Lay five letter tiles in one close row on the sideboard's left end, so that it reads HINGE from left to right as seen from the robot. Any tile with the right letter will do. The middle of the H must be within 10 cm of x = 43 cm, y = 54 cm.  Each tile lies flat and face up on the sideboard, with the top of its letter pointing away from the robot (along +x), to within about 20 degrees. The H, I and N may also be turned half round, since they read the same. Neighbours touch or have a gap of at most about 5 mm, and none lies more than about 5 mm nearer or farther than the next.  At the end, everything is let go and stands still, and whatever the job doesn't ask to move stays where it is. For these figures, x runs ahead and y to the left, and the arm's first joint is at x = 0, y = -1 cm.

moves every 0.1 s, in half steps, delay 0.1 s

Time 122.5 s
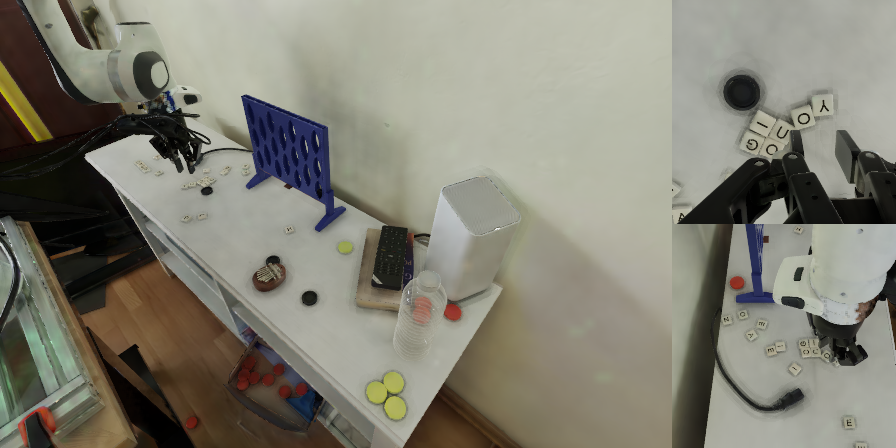C545 R396634439499600500402499518029e391473378

R568478439501540498500
R571478436501540498500
R574478435499542497500
R565478440499540497500
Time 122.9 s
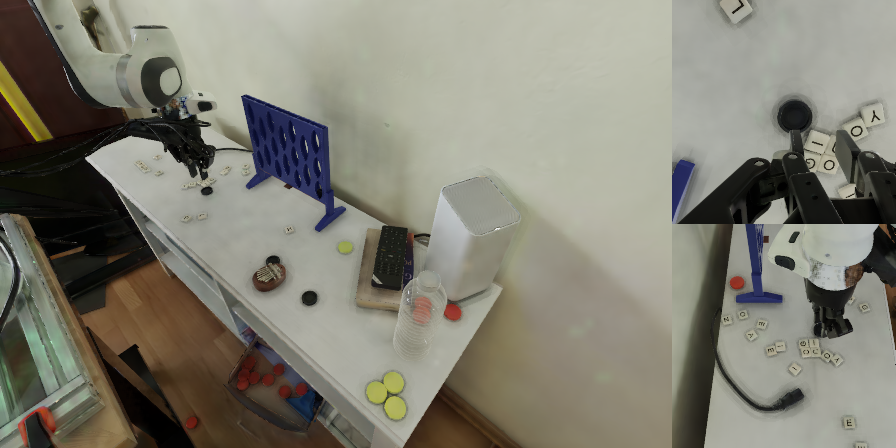C545 R407634432499600500407499536029e395472375

R568478439498540499500
R570478438498542499500
R565478440498540499500
R570478438499540497500
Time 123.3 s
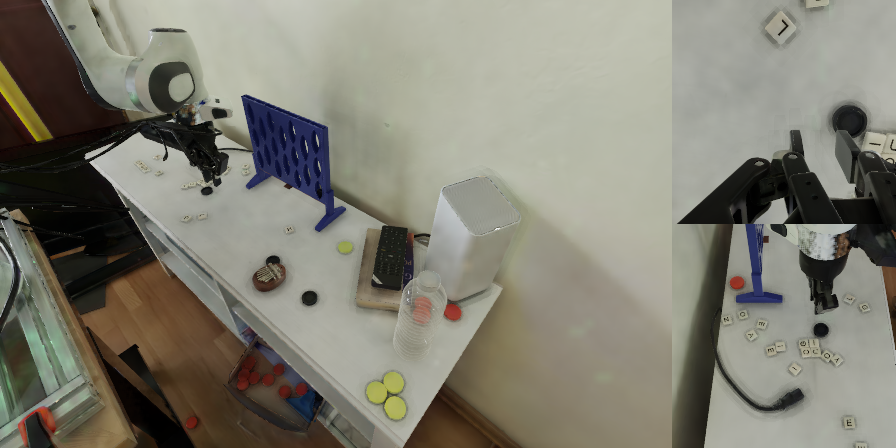C545 R418634425499600500414499552029e399471372

R570478438501542498500
R562478442501540498500
R565478440501540498500
R568480439498542499500
